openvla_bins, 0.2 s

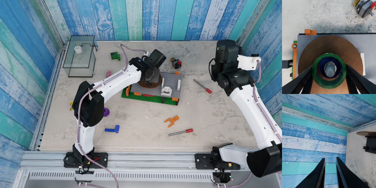R 381 -176 773, 58 -55 60, 13 79 60, 18. L 40 -93 973, 10 -3 99, 99 14 -10, 51. Camera 949, -2 -49 -87

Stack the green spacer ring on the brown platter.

128 128 128 128 128 128 50 128 127 128 128 128 128 27
